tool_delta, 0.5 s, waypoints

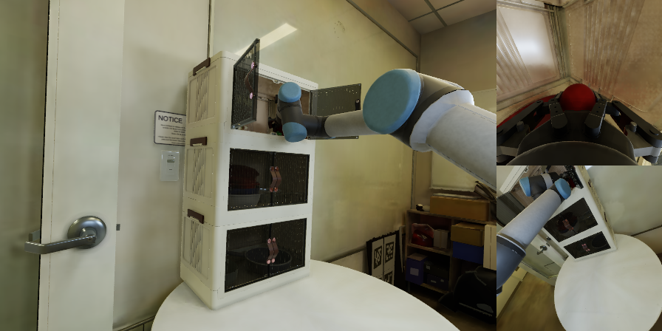R 150 -154 1095, 7 32 95, 100 2 -8, 59. Camera 471, 0 1 100, 100 -4 0

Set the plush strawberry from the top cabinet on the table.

R503539355521537499460
